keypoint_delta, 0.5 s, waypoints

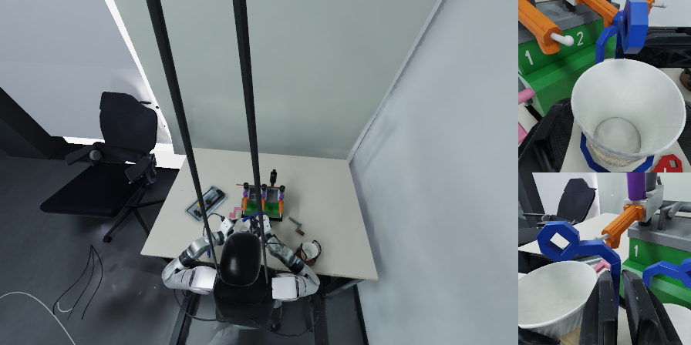R -13 857 409, -58 8 81, 81 6 58, 7. L -56 874 386, 80 28 53, 57 -9 -81, 69. Camera 1026, 2 77 63, 100 -2 0

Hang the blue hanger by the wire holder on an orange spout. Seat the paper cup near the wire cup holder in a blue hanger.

R500500500506502504495501497 L510520506494533486489534493
